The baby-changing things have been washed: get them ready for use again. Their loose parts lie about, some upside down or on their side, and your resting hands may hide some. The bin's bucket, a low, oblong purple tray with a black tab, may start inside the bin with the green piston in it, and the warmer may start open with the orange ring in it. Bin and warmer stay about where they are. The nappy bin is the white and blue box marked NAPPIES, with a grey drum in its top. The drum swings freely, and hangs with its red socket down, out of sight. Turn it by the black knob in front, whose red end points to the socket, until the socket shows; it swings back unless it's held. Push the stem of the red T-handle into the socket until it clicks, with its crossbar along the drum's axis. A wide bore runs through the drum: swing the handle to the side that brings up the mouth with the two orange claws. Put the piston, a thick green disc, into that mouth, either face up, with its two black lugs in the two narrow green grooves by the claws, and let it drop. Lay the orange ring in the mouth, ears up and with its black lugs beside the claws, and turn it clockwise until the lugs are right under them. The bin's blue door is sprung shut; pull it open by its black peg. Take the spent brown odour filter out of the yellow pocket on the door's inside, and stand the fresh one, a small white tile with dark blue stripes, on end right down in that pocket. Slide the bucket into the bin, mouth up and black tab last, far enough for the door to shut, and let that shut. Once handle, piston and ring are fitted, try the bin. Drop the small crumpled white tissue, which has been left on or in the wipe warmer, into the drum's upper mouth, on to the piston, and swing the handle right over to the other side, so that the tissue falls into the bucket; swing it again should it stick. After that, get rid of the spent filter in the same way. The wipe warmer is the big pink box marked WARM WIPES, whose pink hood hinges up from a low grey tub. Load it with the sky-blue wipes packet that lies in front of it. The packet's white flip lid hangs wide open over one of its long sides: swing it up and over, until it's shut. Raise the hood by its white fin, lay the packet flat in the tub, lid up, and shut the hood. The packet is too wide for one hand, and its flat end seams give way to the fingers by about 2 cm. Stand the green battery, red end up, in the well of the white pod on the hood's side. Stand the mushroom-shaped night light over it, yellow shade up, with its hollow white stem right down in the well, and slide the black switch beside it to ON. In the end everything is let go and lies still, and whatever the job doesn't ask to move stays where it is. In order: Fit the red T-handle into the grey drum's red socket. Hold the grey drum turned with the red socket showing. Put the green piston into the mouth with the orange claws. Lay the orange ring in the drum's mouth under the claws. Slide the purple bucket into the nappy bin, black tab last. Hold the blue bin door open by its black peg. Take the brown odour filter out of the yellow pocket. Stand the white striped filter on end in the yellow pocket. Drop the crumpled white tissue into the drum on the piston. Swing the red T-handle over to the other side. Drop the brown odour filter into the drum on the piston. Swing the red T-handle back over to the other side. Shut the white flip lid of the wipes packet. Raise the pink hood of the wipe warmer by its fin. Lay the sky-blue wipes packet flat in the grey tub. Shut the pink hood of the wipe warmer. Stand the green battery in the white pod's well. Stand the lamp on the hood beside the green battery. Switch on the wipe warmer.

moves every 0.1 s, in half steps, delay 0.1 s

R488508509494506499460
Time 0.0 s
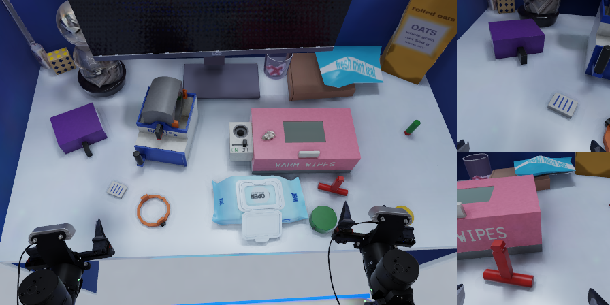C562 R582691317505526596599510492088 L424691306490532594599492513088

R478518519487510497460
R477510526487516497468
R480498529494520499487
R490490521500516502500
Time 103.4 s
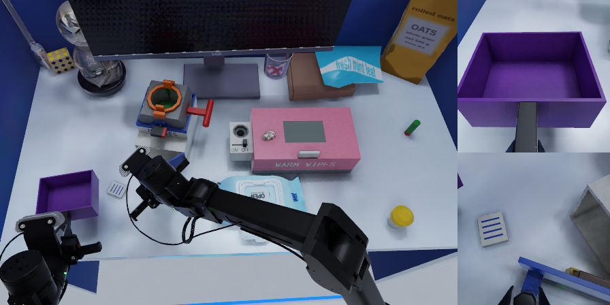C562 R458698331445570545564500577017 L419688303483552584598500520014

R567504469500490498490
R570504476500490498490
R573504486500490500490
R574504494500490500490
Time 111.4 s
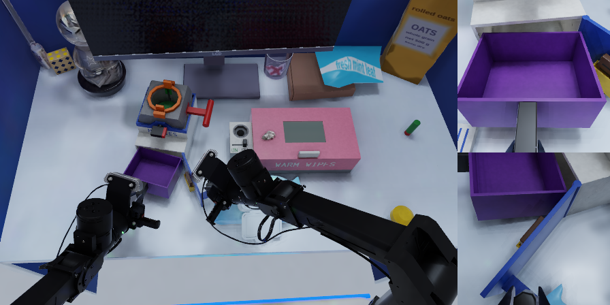C562 R492698330439570536551500586017 L454700326524557578596498472014

L501498506500484502490
L502496510502484502490
L505496511502484502490
L504496509502486502490
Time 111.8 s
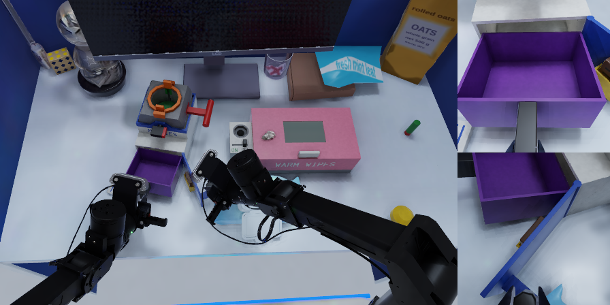C562 R492698330439570536551500586017 L456701326518558579598499479014

L499494515502490502490
L498494519502494502490
L496494517
L498494517
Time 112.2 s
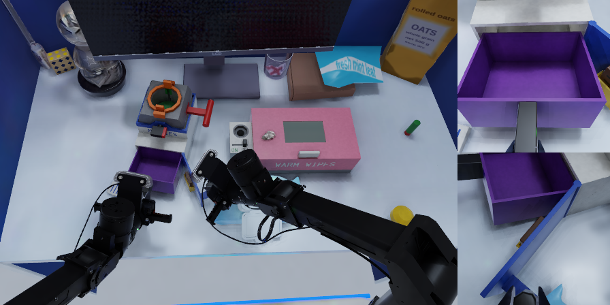C562 R492698330439570536551500586017 L457701328515558580598500482014

L498494519
L498494519
L496494511
L495496507
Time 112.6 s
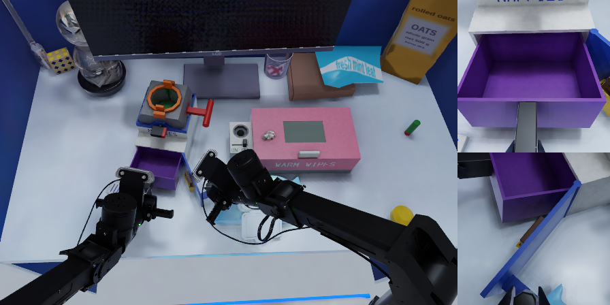C562 R492698330439570536551500586017 L458701330515558580598500482014

L495496505
L495496505
L495494505
L495494505
L495498503
L496500501
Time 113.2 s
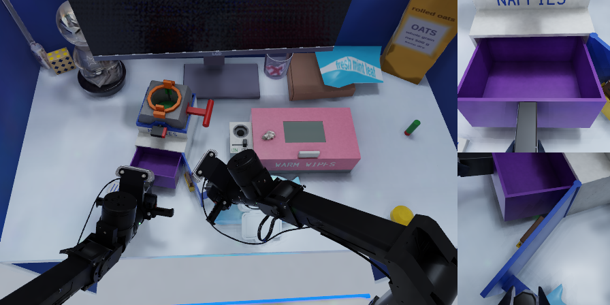C562 R492698330439570536551500586017 L458700331515557581598499483014

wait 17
L501506522506500499490
L506512546510500498490
L509512559516500496490
L511510559516500496490
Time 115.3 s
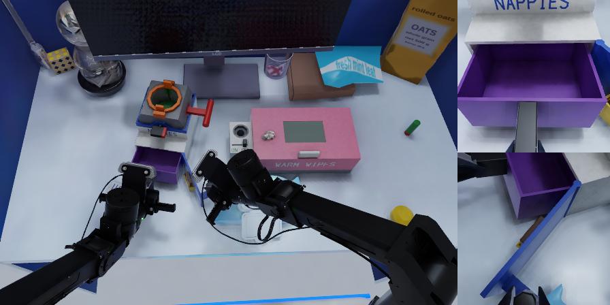C562 R492698330439570536551500586017 L458703336514555582599500483014

L510508555516502496490
L511508551516502496490
L511508549516502496490
L511506551516502496490
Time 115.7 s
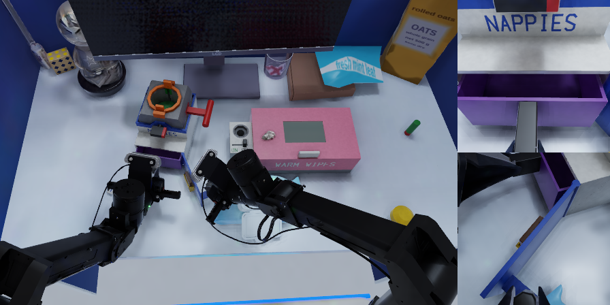C562 R492698330439570537552500586017 L460706346514547587599500484014

L511502549512504497490
L510498543508504498490
L508498535505504497490
L507498521503504497490
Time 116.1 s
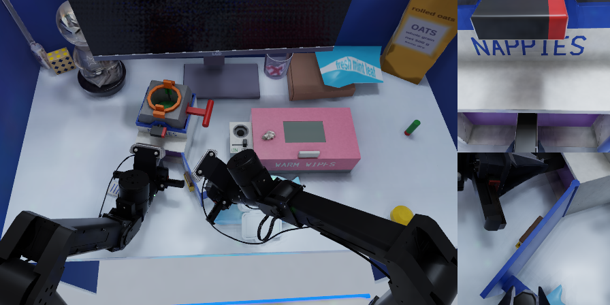C562 R492698330439570537552500586017 L461707354514542589599500484014

L506496517
L506496517
L506498517
L505498515
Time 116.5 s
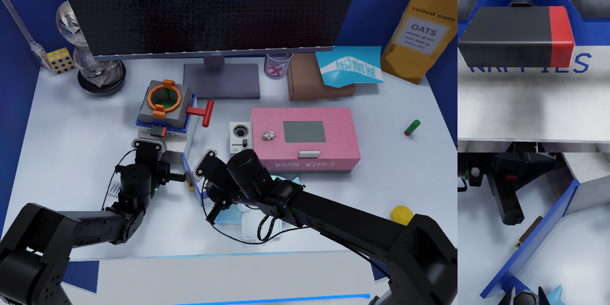C562 R492698330439570537552500586017 L462707358515541590599500484014

L505498515
L505498515
L505500513
L504500507
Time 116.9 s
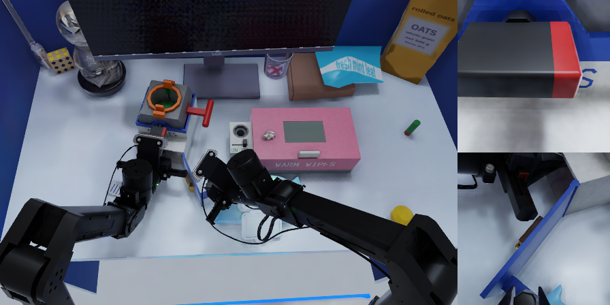C562 R492698330439570537552500586017 L463707361515541590599500484014

L505498503
L504498501
L502500500
L502498500502502498515
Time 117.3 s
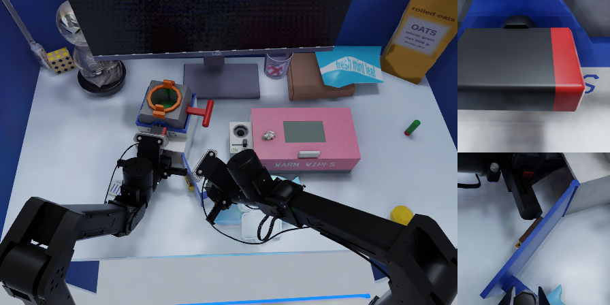C562 R492698330439570537552500586017 L463707362515541590599500484014

L504498499502502498515
L504500499502504498512
L515506495498508498500
L513506495498508498500
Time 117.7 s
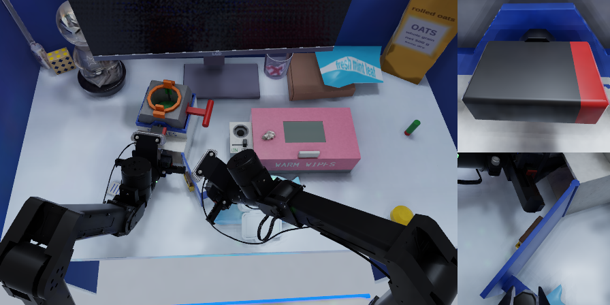C562 R492698330439570537552500586017 L461706362513540591599500486027

L511506493
L507506494
L503504497
L502502500
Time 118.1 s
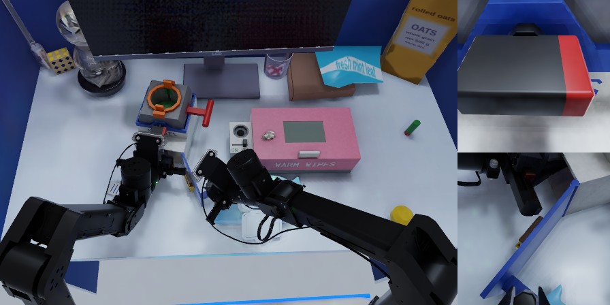C562 R492698330439570537552500586017 L462706362515540590599500484027

L502502500
hold
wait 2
L495496470
L491492441
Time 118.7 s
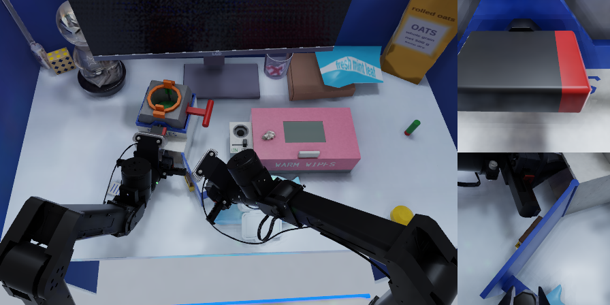C562 R492698331439570537552500586017 L462707361516541590599500483027

L493486450
L494480466504506499527
L495482468502512500527
L501482467500526502515
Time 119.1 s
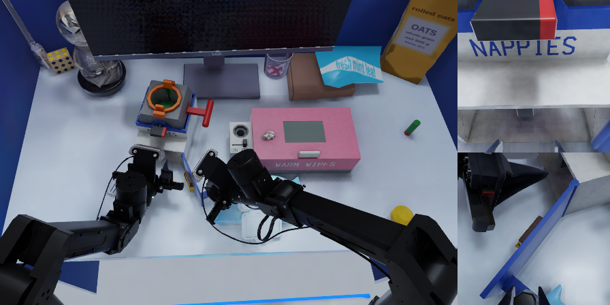C562 R492698331439570537552500586017 L462706352519541589598500480045

L506486472498536502500
L508490474497542503500
L512490473497544505500
L512490471497544505500
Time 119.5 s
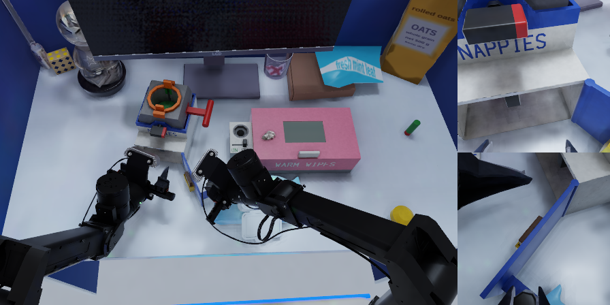C562 R492698331439570537552500586017 L462703347537543583591500459053

L514490470497544505500
L512488473497544503500
L512488471497544503500
L512490471497544503500
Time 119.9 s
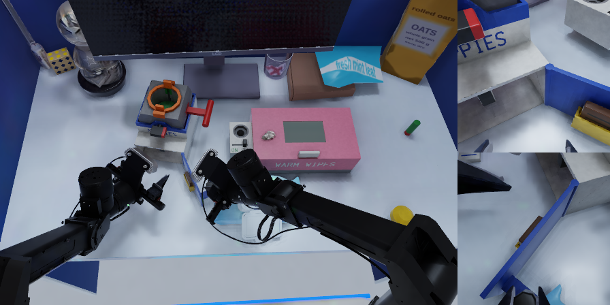C562 R492698331439570537552500586017 L464701342556545569577501437053

L513490468497544505500
L512490471497542503500
L510492471497536503500
L509494475496532501500
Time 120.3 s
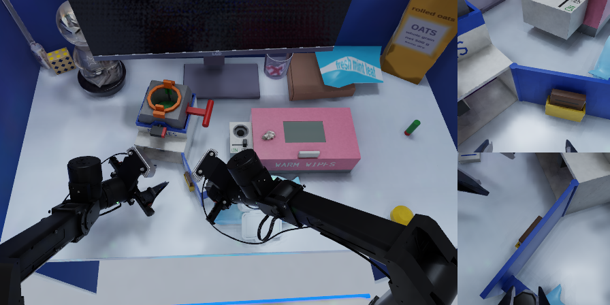C562 R492698331439570537552500586017 L466699338570548552559501419053

L507496476496528501500
L505494478498528500500
L507494476498528500500
L506494480498522498500
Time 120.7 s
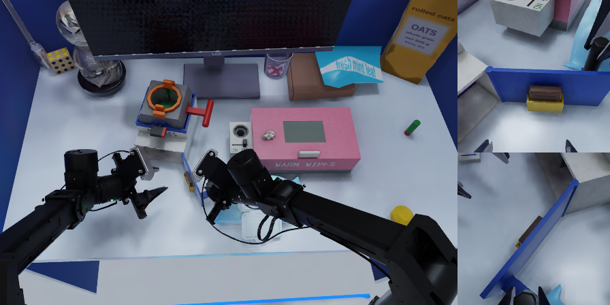C562 R492698331439570537552500586017 L466698335577550539544501410053

L505496485498512498500
L502498491498506498500
L503496495
L502496498
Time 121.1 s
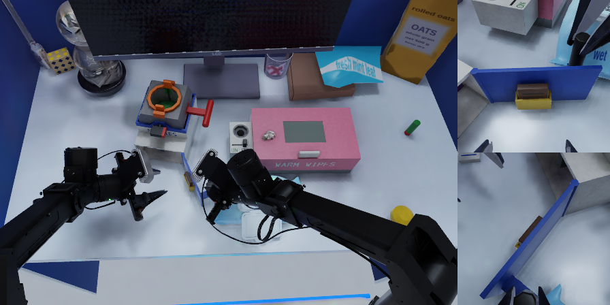C562 R492698331439570537552500586017 L467698333579551533538501408053

L503496497
L502498498
hold
hold
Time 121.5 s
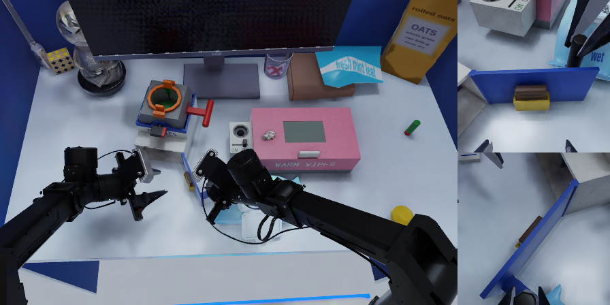C562 R492698331439570537552500586017 L467697332580550533538500407053

hold
hold
L525512509500496498500
L542520515500494498500
L540522516500494500500
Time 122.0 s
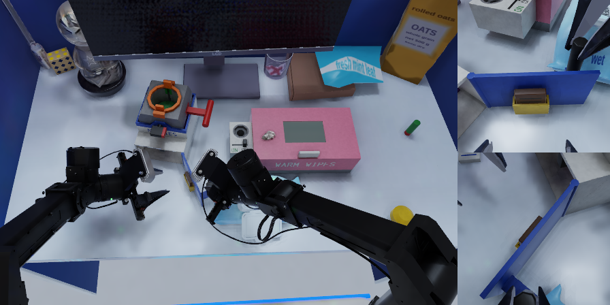C562 R492698331439570537552500586017 L470698333581549532538499407053

L529520518500492502500
L525518519500492502500
L522518516500494502500
L518514514
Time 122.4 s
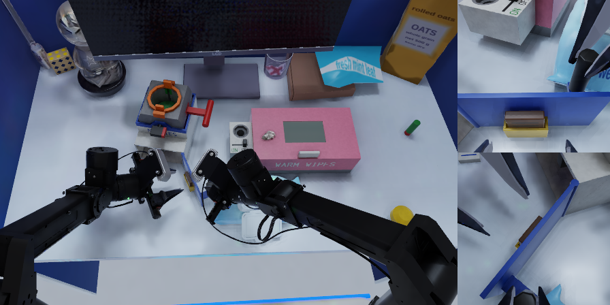C562 R492698331439570537552500586017 L476702335580549534539499408053

L513512511
L508508508
L507506511
L509508512
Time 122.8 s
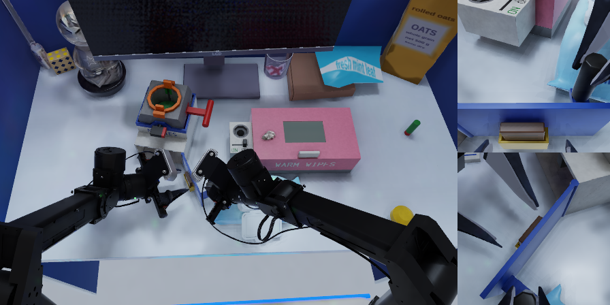C562 R492698331439570537552500586017 L479704336580549534540498408053

L511508512
L511508512
L507504511
L500502508
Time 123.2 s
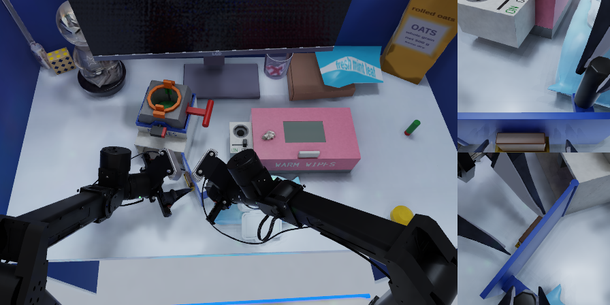C562 R492698331439570537552500586017 L481705337580549534540498408053

L497500507
L497500507
L497500507
L497500507502496502468
L499500504502498502468
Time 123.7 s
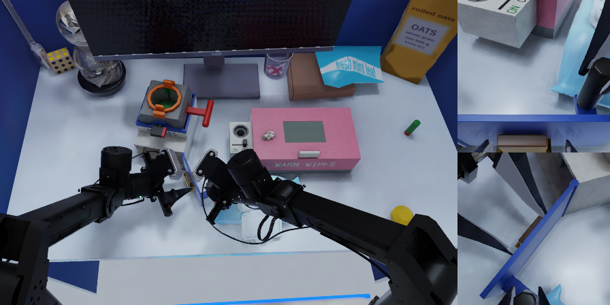C562 R492698331439570537552500586017 L481705338580549534540499408047

L500500502502498502480
L502502498500500500488
L500502498500500500488
L500502498500500500488
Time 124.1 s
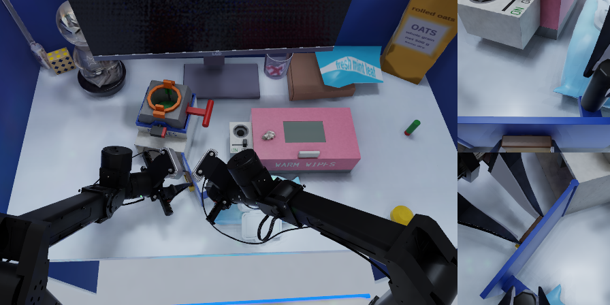C562 R492698331439570537552500586017 L481705338579549536541500409033

hold
hold
hold
hold
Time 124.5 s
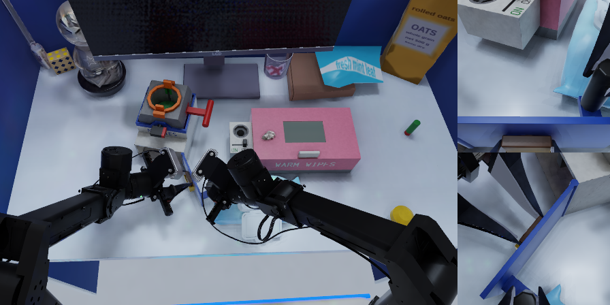C562 R493698331439570537552500586017 L481705338579549536541500409033

L500480498
L500458498
L500442500
L502440500
L474456492500498498490
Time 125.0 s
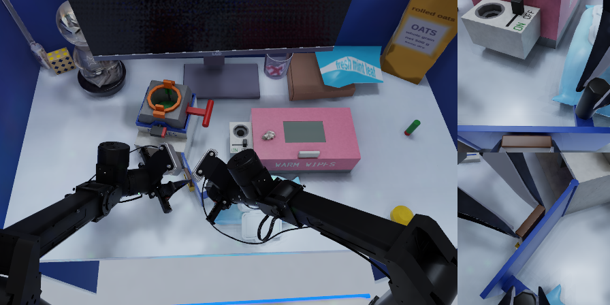C562 R493698331439570537552500586017 L481698338579550536541500409033

L447470485
L435486494500490498490
L442496505500488498490
L441500521502482498490
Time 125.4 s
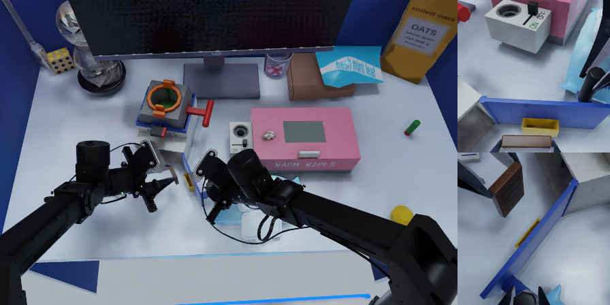C562 R493698331439570537552500586017 L471694337576550540547499412033

L437502531502480498490
L442502534504480499490
L438506536502480500490
L435508539502478500490
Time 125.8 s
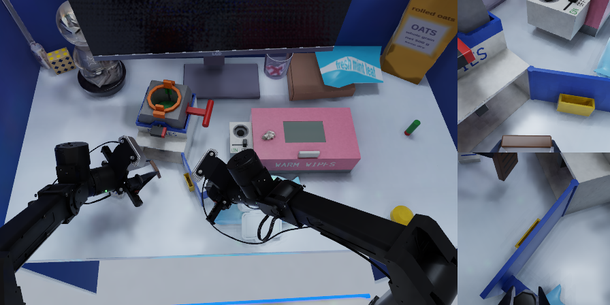C562 R493698331439570537552500586017 L460696342571550550558499418033

L430508544502476500490
L430504546504476499490
L430504546504476501490
L432504544504476501490
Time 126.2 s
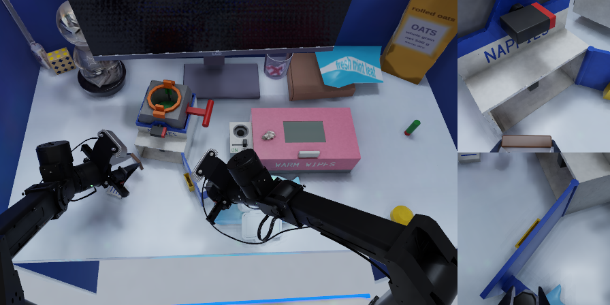C562 R493698331439570537552500586017 L447699349562551559570499428033

L438502543504478501490
L445500537504480499490
L460498530504486499490
L474508520504492499490
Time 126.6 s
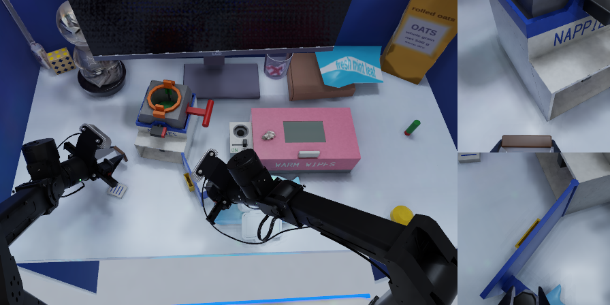C562 R493698331439570537552500586017 L436701355554551567579499438033

L483516514504496501490
L488518511
L490514508502496502490
L492510508
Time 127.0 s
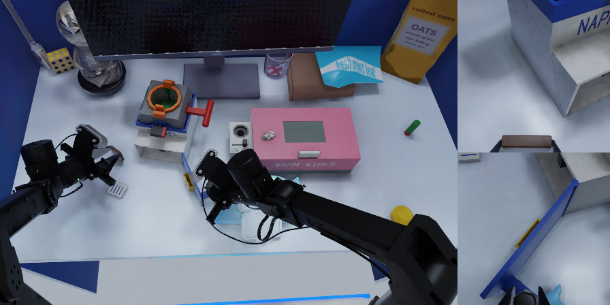C562 R493698331439570537552500586017 L433704356552551569580499441033

L494510508
L495512507
L497512505
L497510505
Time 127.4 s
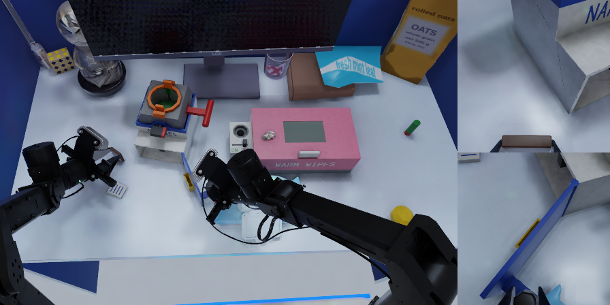C562 R493698331439570537552500586017 L433707357551551569581499441033

L497504505
L497502505
hold
hold
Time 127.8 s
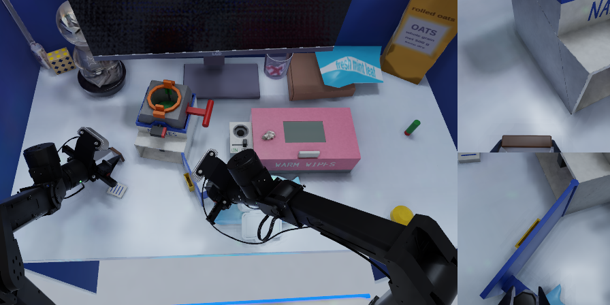C562 R493698331439570537552500586017 L433707357551550570581500441033

L498502500500500500516
L498502500500500500516
L498500500500500500512
L498498502
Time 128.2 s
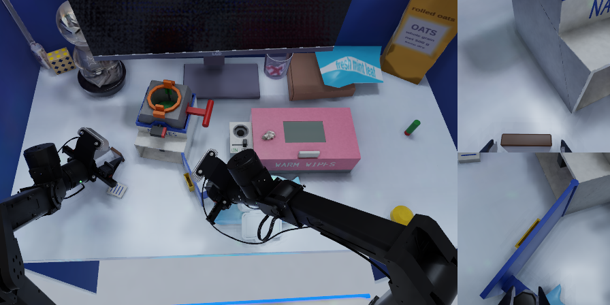C562 R493698331439570537552500586017 L433708357551550570581500441047

hold
hold
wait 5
L487482480
L475462463
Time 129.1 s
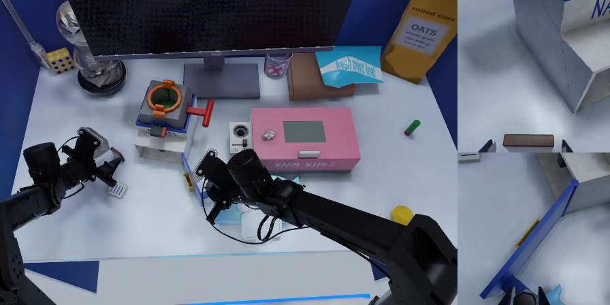C562 R493698331439570537552500586017 L432708357550551570581500442048

L481460461499506506506
L494476466496510511506
L508490470492518520500
L512492473492522528500
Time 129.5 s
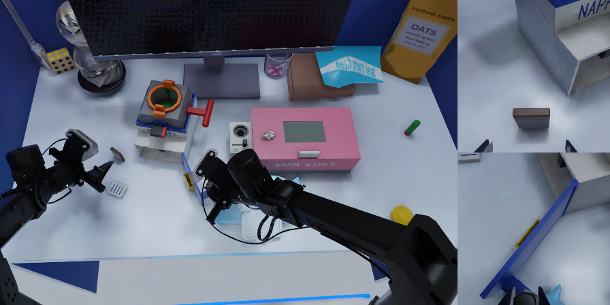C562 R493698331439570537552500586017 L428702351550554568580503439053

L510496479492518528500
L510502481493516524500
L509502486493514522500
L508500488495514522500
